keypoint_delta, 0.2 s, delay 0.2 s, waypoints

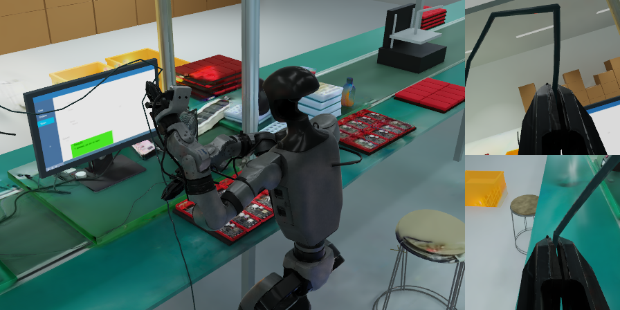R -169 720 1140, -62 27 -74, -77 0 64, 3. L -199 450 1213, -47 -56 68, 67 27 69, 3. Camera 958, 0 47 88, 100 0 0

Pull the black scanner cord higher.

R501500500495500503502500497 L505510480547519549453481451
